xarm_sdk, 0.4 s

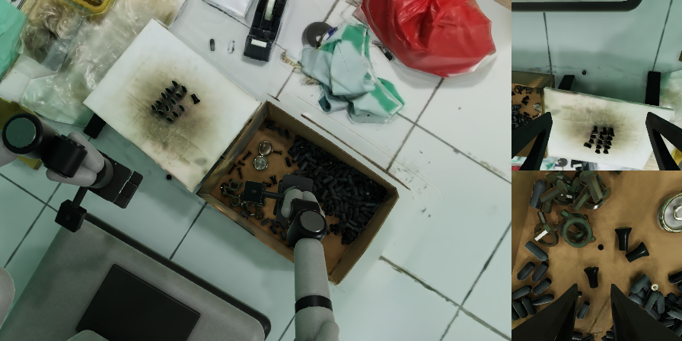R 438 -140 35, -6 16 -99, 95 32 -1, 31. L 302 171 275, -2 -5 -100, 0 100 -5, 89. Camera 370 -105 1462, 6 4 -100, 49 -87 0
right.set_servo_cartesian([437.6, -140.4, 34.7, -179.6, -9.7, 108.6])
right.set_gripper_position(293)
left.set_servo_cartesian([302.1, 171.3, 274.6, -177.2, -1.3, 179.7])
left.set_gripper_position(840)

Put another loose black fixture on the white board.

right.set_servo_cartesian([436.7, -139.0, 24.3, -179.8, -9.7, 109.1])
right.set_gripper_position(301)
